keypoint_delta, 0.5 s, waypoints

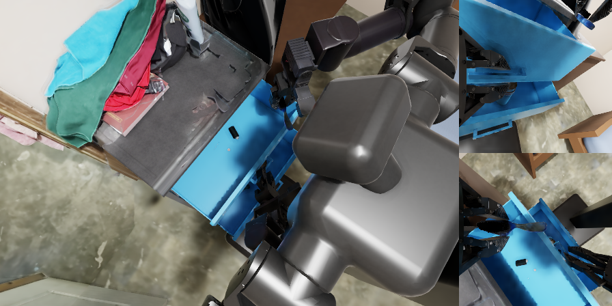R 176 820 403, 0 100 0, -97 0 -25, 36. L 135 977 196, 4 65 76, 65 56 -51, 30. Camera 835, 0 96 27, 100 0 0

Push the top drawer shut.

R500500500465500491535500509 L469499524498502500493495503
